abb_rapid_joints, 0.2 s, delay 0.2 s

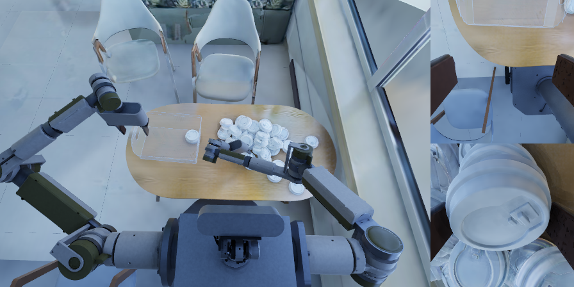R joints -33 110 -43 -141 -99 57, 499 -83 56, 17 -49 -85, -14 85 -52, 80. L joints -25 36 -108 -110 103 -54, 423 366 443, 3 -2 -100, -4 -100 2, 84. Camera -18 35 1268, 43 2 -90, 3 -100 -1
T_ROB_R: MoveAbsJ [-33.4,110.3,-42.6,-141.3,-98.9,57.2], vmax, fine, tool0;
T_ROB_R: g_MoveTo 79.7;
T_ROB_L: MoveAbsJ [-24.8,36.0,-107.6,-109.9,102.6,-53.9], vmax, fine, tool0;
T_ROB_L: g_MoveTo 84.0;

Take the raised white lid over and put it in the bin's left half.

T_ROB_R: g_MoveTo 38.8;
T_ROB_L: MoveAbsJ [-5.8,38.4,-106.7,-101.4,83.2,-42.4], vmax, fine, tool0;
